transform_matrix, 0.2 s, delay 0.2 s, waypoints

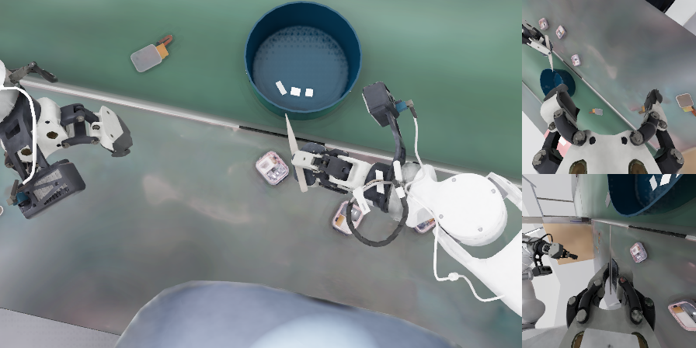R 388 0 101, 19 89 -40, 6 -42 -90, 4. L 302 257 180, -19 -54 -82, -61 72 -33, 120. Camera 181 8 983, 19 4 -98, 21 -98 0
right matrix: 0.979 0.060 0.192 0.388 -0.150 -0.422 0.894 0.000 0.134 -0.905 -0.404 0.101; gripper: 0.004
left matrix: -0.772 -0.605 -0.193 0.302 -0.433 0.724 -0.537 0.257 0.465 -0.331 -0.821 0.180; gripper: 0.120

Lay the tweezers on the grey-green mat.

right matrix: 0.951 0.287 0.114 0.327 0.061 -0.537 0.842 -0.003 0.302 -0.794 -0.528 0.091; gripper: 0.000
left matrix: -0.769 -0.608 -0.197 0.302 -0.432 0.722 -0.540 0.256 0.471 -0.331 -0.818 0.179
